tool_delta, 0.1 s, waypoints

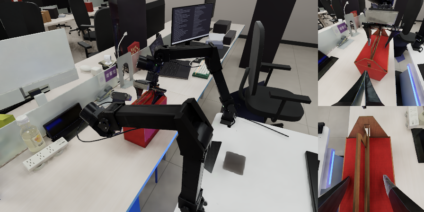R -64 506 725, -27 82 -51, -88 0 48, 75. L -134 473 588, 17 42 89, 98 1 -20, 0. Camera 688, 0 59 81, 100 0 0

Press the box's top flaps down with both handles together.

R501500500500500500458 L499500500500500500500
